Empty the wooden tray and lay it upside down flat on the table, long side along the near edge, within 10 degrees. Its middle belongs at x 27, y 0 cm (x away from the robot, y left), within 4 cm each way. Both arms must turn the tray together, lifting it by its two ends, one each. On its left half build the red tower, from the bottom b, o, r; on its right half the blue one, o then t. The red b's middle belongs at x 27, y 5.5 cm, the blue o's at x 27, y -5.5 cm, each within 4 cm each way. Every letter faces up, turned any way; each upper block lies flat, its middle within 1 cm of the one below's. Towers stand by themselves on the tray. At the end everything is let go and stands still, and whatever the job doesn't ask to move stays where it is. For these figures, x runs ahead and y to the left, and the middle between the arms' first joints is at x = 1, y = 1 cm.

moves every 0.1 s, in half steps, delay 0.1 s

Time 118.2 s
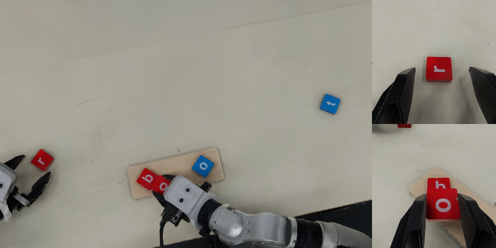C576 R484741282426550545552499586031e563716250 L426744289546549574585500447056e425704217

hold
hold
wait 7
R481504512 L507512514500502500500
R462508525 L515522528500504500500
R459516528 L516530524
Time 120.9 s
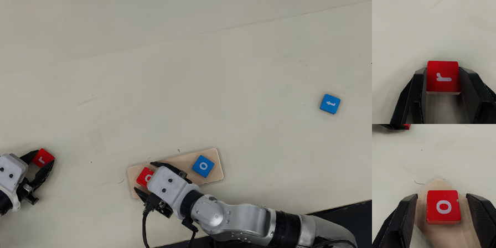C576 R476745286426550545552499585052e555719253 L429750294548548573583500445031e428708224

R517460508500518500500 L498478498
R543462517498526500500 L502466498
R565476524498530500500 L505454503
R565490524500528500500 L505458503
R564490527502526502500 L519466498
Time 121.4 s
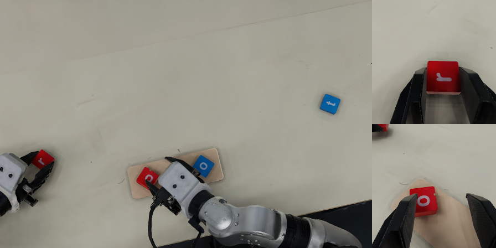C576 R484741289435551556565499576052e558719250 L430746293549550571583500444031e426705221

R567488530502528502500 L530474494
R571490531502528502500 L534476493
R571488531501530504500 L538476494506498499490
R575490534502530502500 L540480492506496499490
R573490531502530502500 L538482492
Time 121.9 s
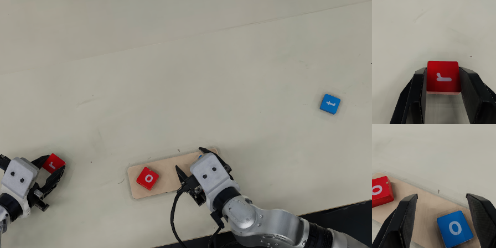C576 R500741295448551568579499561052e565716244 L437743290548550572583499445031e424703215

R573490531504530503500e521490470 L540480494
R577492532504530503500 L538482492
R575490534504528501500 L537484491
R577490534502528500505 L539484490
R581496533500532500505 L539484490
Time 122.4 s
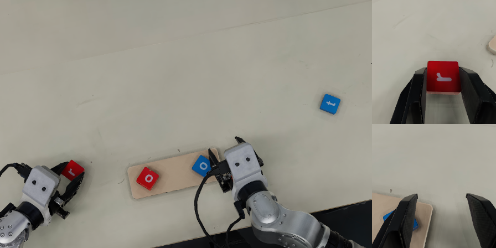C576 R515740301463550579590500543053e570714238 L446742287548549573584499445031e424702210

R579498533500532500500 L539486490
R581496533502532498500 L539486490502496500490
R583496534502532498500 L539488488
R581498531500530498500 L540490486e505508485
R583498532500530500500 L540490486e507510487
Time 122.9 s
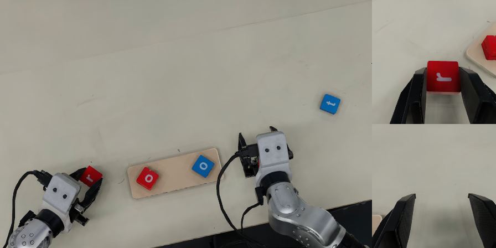C576 R529740306480550584597500524056e572712235 L454741284547549573584500446031e424701207

R587498532500532498500 L539490488
R584498530500532498500 L537490487
R586498530500534498500 L544492485
R588500530500536500500 L549496482
R574500526500530500500 L542496484
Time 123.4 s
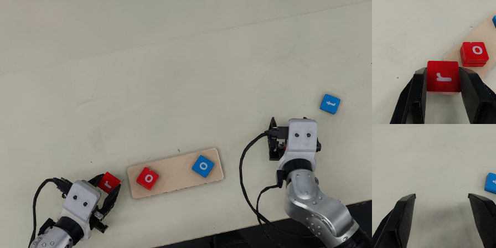C576 R547741312501550586600500499056e573712234 L464739281546549574585500447031e425703205

R567502522500530500500 L538498485
R559504520502528498500e487514505 L531498486500498500490
R555506520502526498500e484516507 L530500486
R548504514501522496500 L523498488
R543502511501518496500 L518500491
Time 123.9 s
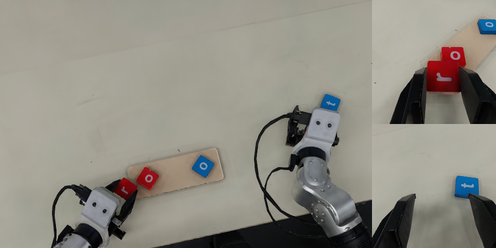C576 R558743316517551585598501480056e571714236 L471739278546549574585500447031e427705205

R535504509501516496500 L516500493
R531502508500516498500 L513498495
R529500510500514498500 L513496495
R527500508500514498500 L513496497
R527502508500512498500 L513496497
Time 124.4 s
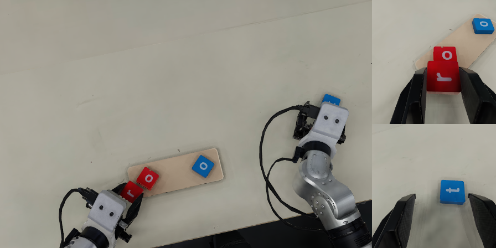C576 R563744318525551582596500471056e569715237 L473739277546550574585500447031e427706205

R525500507502512498500 L511496496
R522498504503510496500 L509496498
R516496503503506496500 L507496497
R512494502 L504498499
R507492504 L504496499
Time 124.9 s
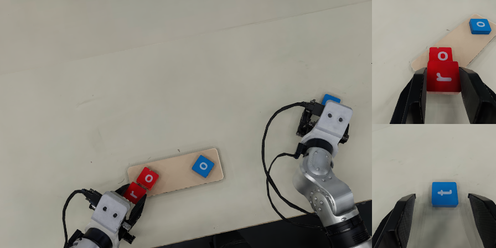C576 R566746319531551580593500465056e568716238 L474739276546550574585500447031e427706205

R507492504 L504496499
R507494504 L504496501
R506494501 L502498498
R506496501 L500500498
R504496501 L500500500
L502498500
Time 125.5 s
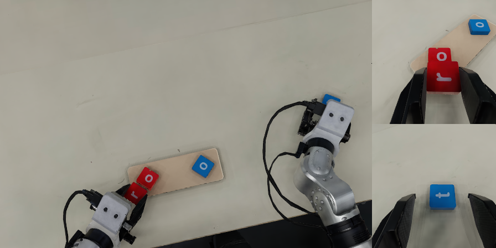C576 R567745319531550581593499464056e568716239 L475739276546549574585500447031e428707205

hold
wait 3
R504512511500502502500 L512502523
R510522522 L524506544
R512528523 L524518542
R508532512498502500500 L515530526493498503490
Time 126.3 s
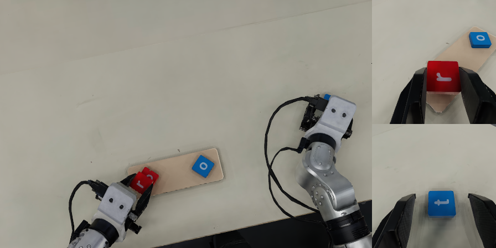C576 R568746322533550580593500463056e567716240 L478738282547546575585501447031e429710209

R503528505 L505532513495498503490
R499524504 L502530511
R498516502 L499520506
R496510501 L501508504
R496506501
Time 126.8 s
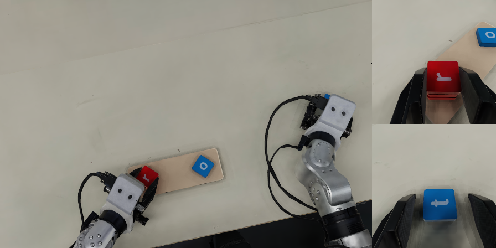C576 R569750323534550580592499462056e566717241 L480743284545549575585501448031e431714213

R494506501
R494504501500500500463 L500500502500500500522
R494504501500500500463 L500500502500500500522
R498504500498500500475 L500500502500500500516
R498504500498500500488
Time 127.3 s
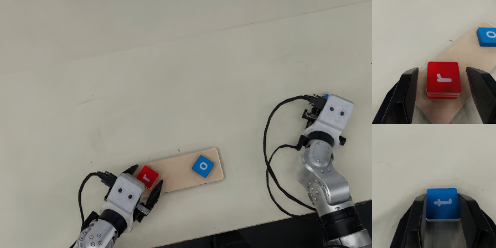C576 R569750323533550580592499462031e565717242 L480743285545549575586501448050e432714213

R498502500498500502488
R498502498498500502488
hold
R498476498500494500490 L491478492
R496450497500488500490 L483456484
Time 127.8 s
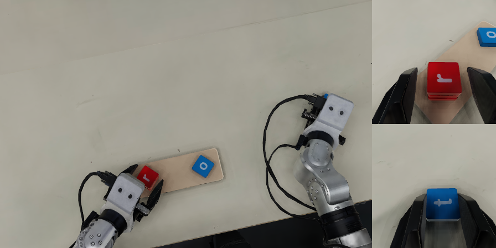C576 R569750323533550580593499462031e566717241 L480743285545549575585501448051e431713213

R484446490502480500490 L461456471
R468456487504476503490 L442472464
R464474484502474502490 L440482465
R457478483504472503490 L439478471
R453484478504468501490 L434480472505500497500
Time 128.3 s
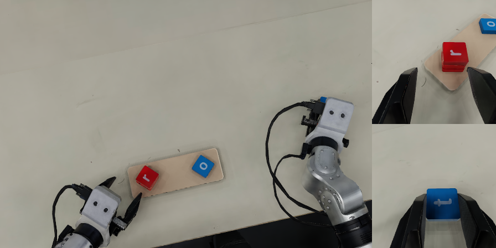C576 R565744320521551583597498477031e571713238 L469738277544551574586501448051e426704204

R452486476504470501490 L434484474
R444486472504464501490 L437482479
R433486468504460501490 L437484479
R428486463504454501490 L456488487
R424486462506454501490 L476490497
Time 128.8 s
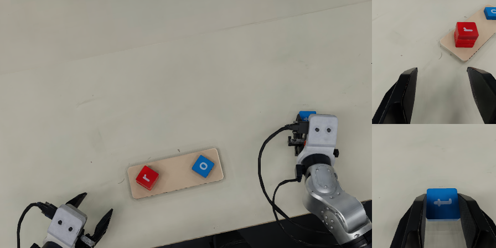C576 R553743313498552585600499503031e575710233 L457737270545550574586500448051e425694195

R425488460506454501490 L491492502
R425488460504452501490 L492500498
R425488458504452501490 L494502499
R425490456502452502490 L494502499
R425492456502454502490 L496502499
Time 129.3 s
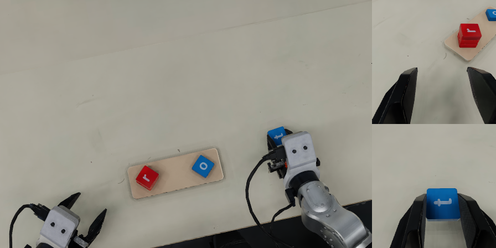C576 R540742305471551581594499534031e578705229 L455735271545548575585501448051e426693194

R427492456502454500490 L496502499
R430494455502454500490
R433494458502452502490
R439496461502458502490
R448500465502466502490
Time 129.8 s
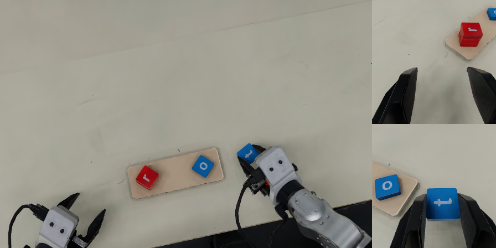C576 R523741296443550565575500566031e579703231 L455736271545549575586501449051e425693194

R456502468500472500490
R468500477500480500490
R473500480500482500490e495508503
R479502481500484500490
R479500485502486500490
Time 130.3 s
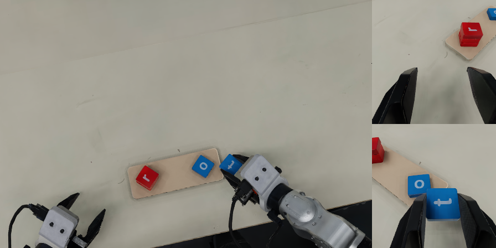C576 R515741291432550554562500578031e579703233 L455736271545549575586501449051e425693194

R482500488502488500490
R482502486500488502490
R482502486500488502490
R484502487500488502490
R489500492500492500490
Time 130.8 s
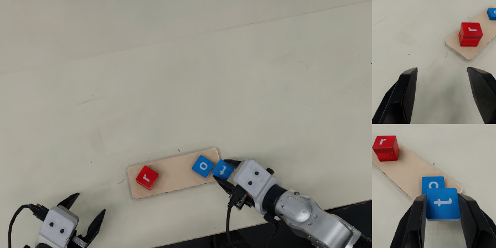C576 R512741289428550548555500584031e578704234 L455736271545549575586501449051e425693194

R495500495
hold
hold
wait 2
R478504508
R459508520
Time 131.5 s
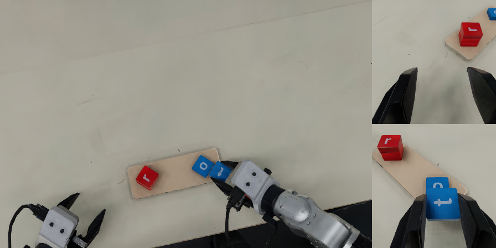C576 R510741288426550546553500585031e578705235 L455736271545549575586501449051e425693194

R457514522
R474526515
R486530507
R493528507
R497518504
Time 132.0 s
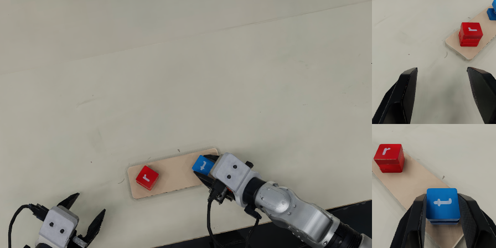C576 R503744291426550545552500586031e573710240 L455736271545549575586501449051e425693194

R497506504
hold
hold
R500500502500500502522
R500498502500500502522
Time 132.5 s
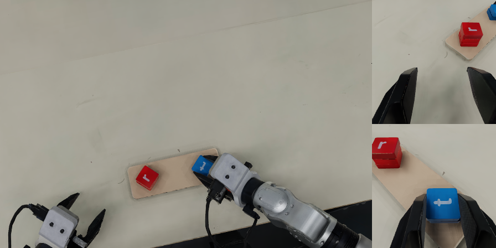C576 R503745291426550545552500585031e572711240 L455736271545549575586501449051e425693194

R500498502500500502516
hold
hold
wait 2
R511476498
R522454494
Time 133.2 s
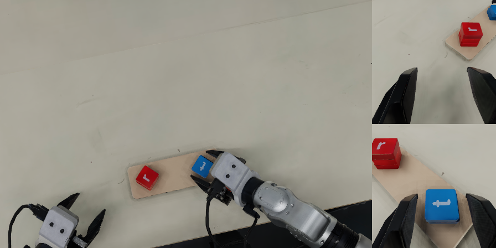C576 R503745292426550545552500585051e573710240 L455736271545549575586501449051e425693194

R547456489
R565472491
R570482496
R569480502505500503500
R567484504
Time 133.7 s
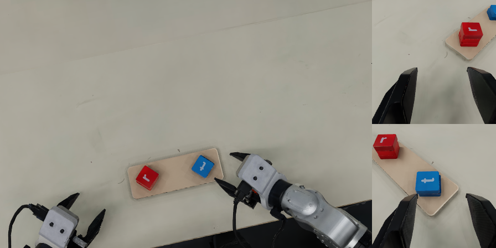C576 R515740290426551544552501585051e580701235 L455736271545549575586501449051e425693194

R560486504
R550486506
R533490507
R528494504
R526498501
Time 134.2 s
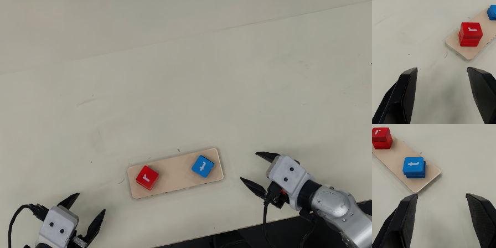C576 R526738290426549545552500585051e582695229 L455736271545549575586501449051e425693194

R529500500
R524498503
R522498503
R522500501
R525500499
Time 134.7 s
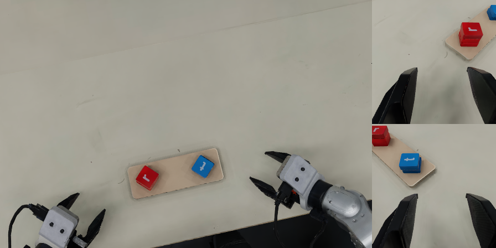C576 R530738290426549546552500585051e583694228 L455736271545549575586501449051e425693194

R520500500
R512500502
R508500502
R506502501
R506502501
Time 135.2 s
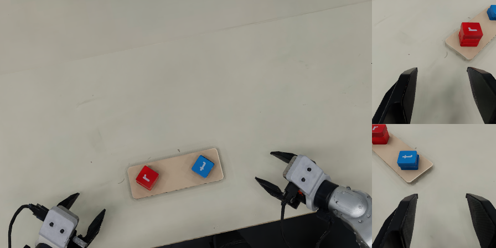C576 R532737290426549546552500585051e583693227 L455736271545549575586501449051e425693194

R506502501
R504502499
hold
hold
hold
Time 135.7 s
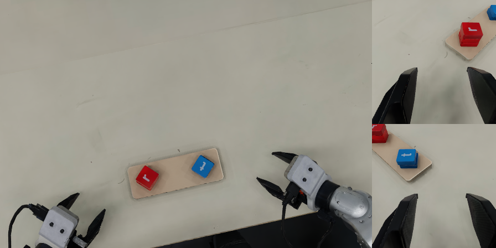C576 R533738289426549546553500585051e583692227 L455736271545549575586501449051e425693194

hold
hold
hold
hold
hold
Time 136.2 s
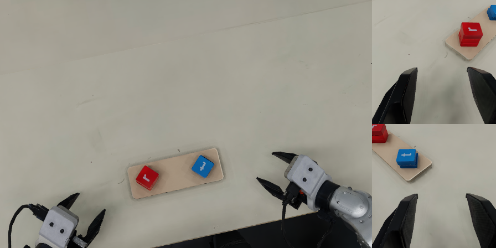C576 R533738289426550546553500585051e583692227 L455736271545549575586501449051e425693194

hold
hold
hold
hold
hold
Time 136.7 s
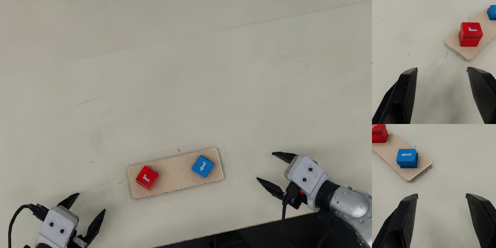C576 R533738289426550546553500585051e583692227 L455736271545549575586501449051e425693194

hold
hold
hold
hold
hold
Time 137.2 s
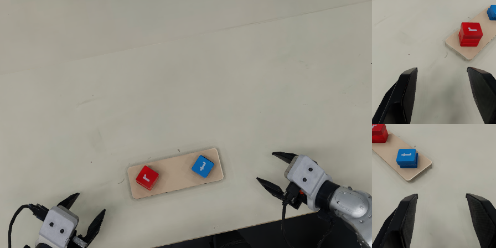C576 R533738289426550546553500585051e583692227 L455736271545549575586501449051e425693194

done
